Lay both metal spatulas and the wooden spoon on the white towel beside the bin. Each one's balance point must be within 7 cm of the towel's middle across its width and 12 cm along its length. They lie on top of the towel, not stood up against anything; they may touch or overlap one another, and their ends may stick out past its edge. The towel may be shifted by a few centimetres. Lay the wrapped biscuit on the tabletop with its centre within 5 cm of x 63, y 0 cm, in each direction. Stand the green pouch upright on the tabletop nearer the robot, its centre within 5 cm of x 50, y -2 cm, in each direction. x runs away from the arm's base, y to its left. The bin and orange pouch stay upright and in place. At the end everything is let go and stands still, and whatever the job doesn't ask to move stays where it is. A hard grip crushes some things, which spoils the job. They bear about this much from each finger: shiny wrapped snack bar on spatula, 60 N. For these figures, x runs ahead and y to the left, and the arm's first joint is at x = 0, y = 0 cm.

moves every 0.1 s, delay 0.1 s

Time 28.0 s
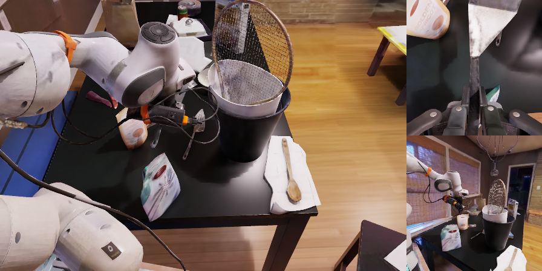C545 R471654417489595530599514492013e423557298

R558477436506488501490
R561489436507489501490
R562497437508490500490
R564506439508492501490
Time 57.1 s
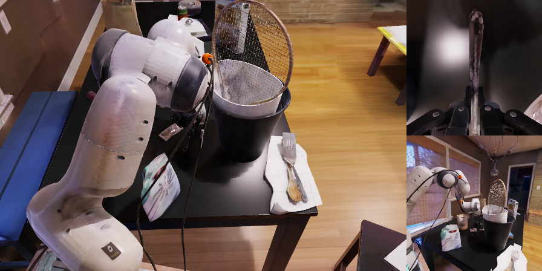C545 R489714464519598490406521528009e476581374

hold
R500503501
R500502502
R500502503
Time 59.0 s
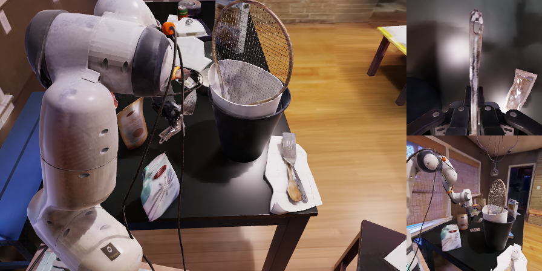C545 R472690451523597495419522554009e459561354

R475444423517536493492
R488445423519539495492
R509449427520541499491
R524453432521542503491
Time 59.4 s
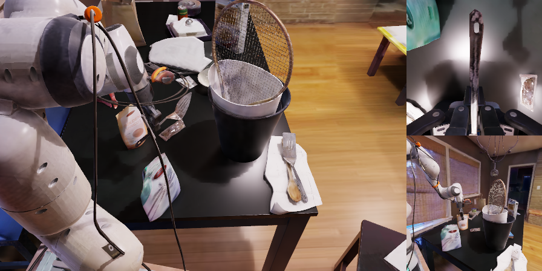C545 R462675432524597498442516580009e440553331

R542460440520542508491
R552466446519542513491
R561475453517541516491
R565482457514540519491
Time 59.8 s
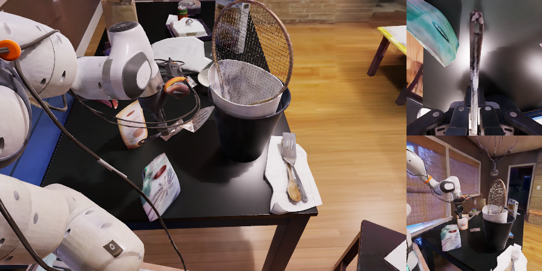C545 R477663413514599507484495599009e428554307

R571489461511539520491
R574495463508538521491
R576501467505536521491
R577506472503535521491e544489529
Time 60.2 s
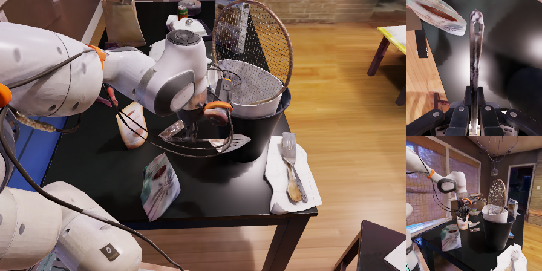C545 R496661403500599515521485597009e430554304

R579512478501533521491e556489540
R581518481499532521491
R583524484497531521491
R584527486495530520491
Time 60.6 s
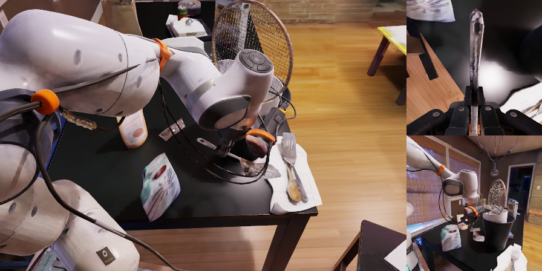C545 R521665393486597522557490582009e444552313

R585531490494530520491
R585533493493530520491
R585536501491531522491
R585538508490532524491
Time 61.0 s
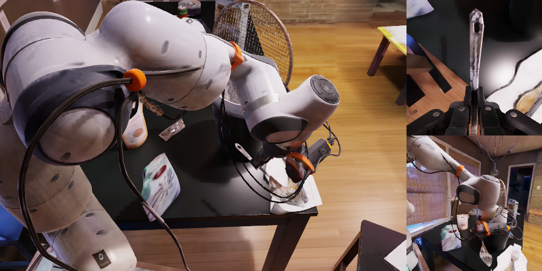C545 R544673389475594525578504562009e465556329

R580541525488532526492
R574543539486532528492
R557545557485528527492
R543546569484524526492
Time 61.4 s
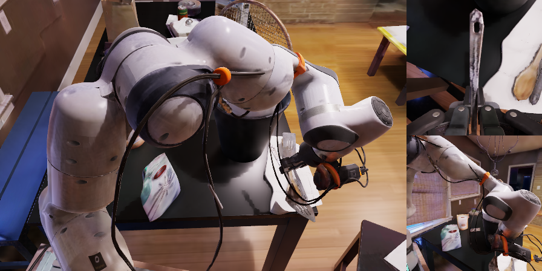C545 R561682394462588527589527537009e485567343

R530548569486518522492
R524548563487514518492
R520546547490510512492
R517544534492507509492
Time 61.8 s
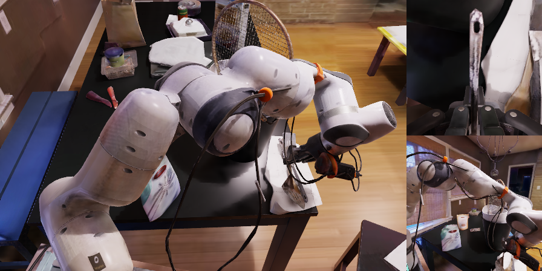C545 R569698416449582526586549517009e503590356

R514536523494506506492
R512529517495505505492
R509522511496504503491
R507517506496503503491
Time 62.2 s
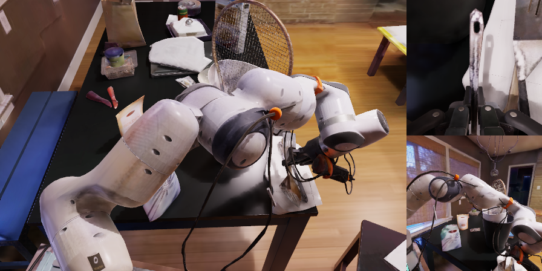C545 R571709422446580525584552513009e509603360

R505512503496502502491
R503508502497502502491
R502505501497502502491
R501503500497502502491
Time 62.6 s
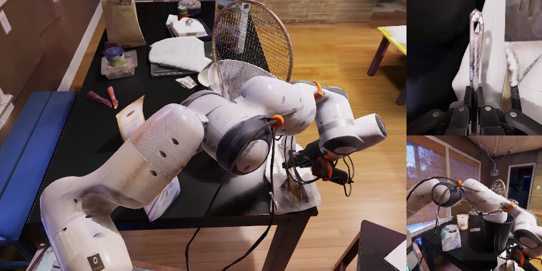C545 R572713423446581525584552513009e510607361

R501502500497503502517
R500502500497503502517
R500502500496502502517
R500502499496502502508
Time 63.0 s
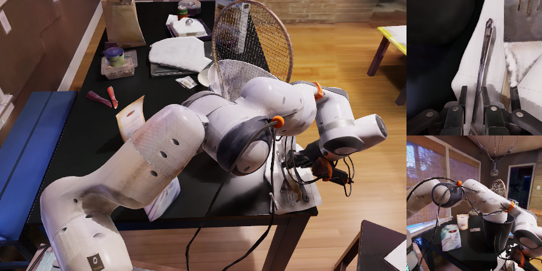C545 R572713423446580526584552513027e510607361

R500502499496502502500
R500501499497502502500
R501501498
R501501498
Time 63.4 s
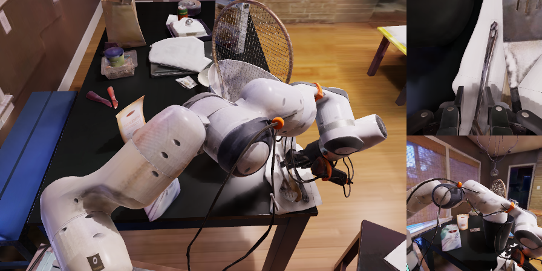C545 R572713423445580525584554510026e511608361

R501500498
hold
hold
hold
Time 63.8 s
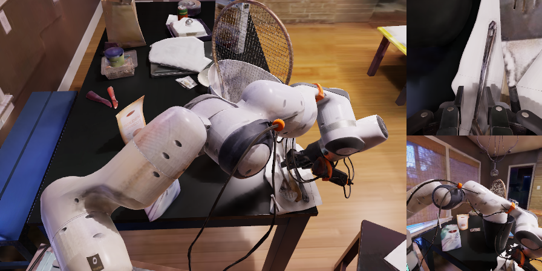C545 R573713423445580525583554510026e511609360

hold
hold
hold
hold
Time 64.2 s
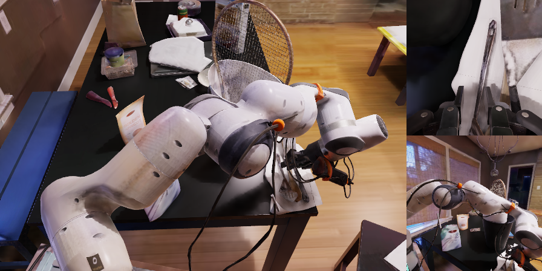C545 R573713423445580524583554510026e511609360

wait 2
R501488498
R503476495
R500457489500502499500
R496442484500503498500
R476435475500506497540
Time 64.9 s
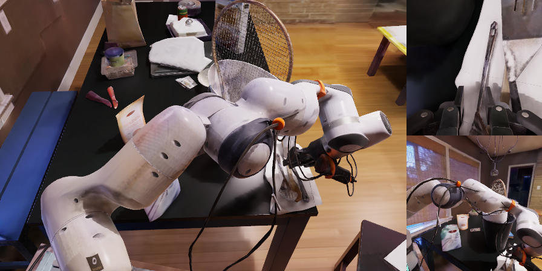C545 R574708422446580525584554510026e510605359

R456434467500509497540
R434444461500511496540
R418453459499513495532
R404462460497514494524
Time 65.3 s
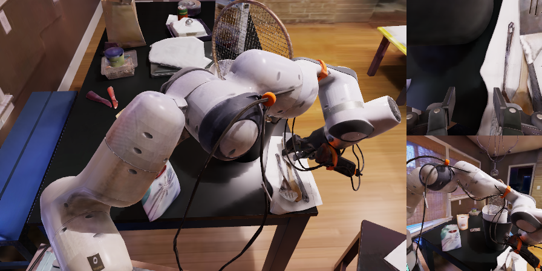C545 R567687415452582529587550503056e498583353

R393470459494515494515
R385478458491515494506
R384481460489515493500
R389478465489514490500
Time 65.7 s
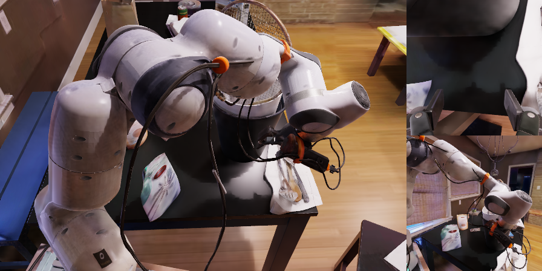C545 R545679409459587528589545490071e479564343

R395473470489514489500
R399471474489514488500
R401471475489515487500
R404472476490515486500
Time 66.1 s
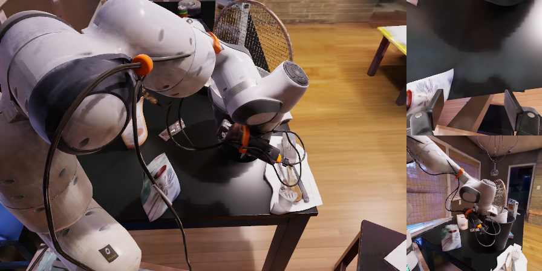C545 R517671403470593519590534473071e455553325

R407474476490515485500
R409476476491515485500
R411478476491515485500
R420487476492513487500
